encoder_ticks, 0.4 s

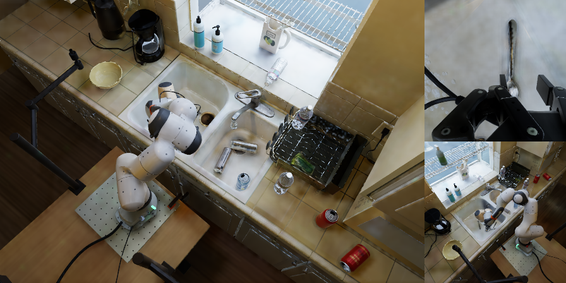R joints -37 38 60 -132 -49 120 -3, 392 159 -150, -23 -23 -94, -89 45 11, 44. Camera -113 -530 1410, 35 28 -89, 64 -77 1
1627,2483,2733,547,1490,3417,2011,44

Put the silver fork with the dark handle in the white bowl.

1620,2524,2675,521,1432,3493,2028,44
